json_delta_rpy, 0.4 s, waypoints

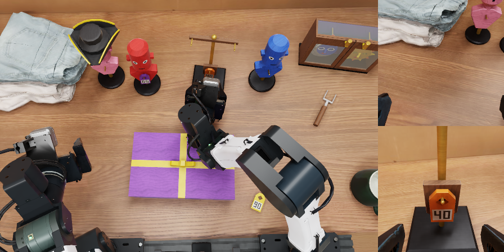R 434 -30 91, 95 -17 -26, -18 -98 -1, 63. L 233 321 201, 80 16 -58, 20 -98 1, 91. Camera 34 33 899, 33 -1 -94, -2 -100 0

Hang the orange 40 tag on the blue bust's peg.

{"right": {"position": {"x": 35.7, "y": -6.3, "z": -9.6}, "rotation": {"roll": 0.0, "pitch": -1.4, "yaw": 1.5}, "grip": 0.68}, "left": {"position": {"x": 0.0, "y": -0.1, "z": -0.1}, "rotation": {"roll": 0.0, "pitch": -0.1, "yaw": 0.0}}}
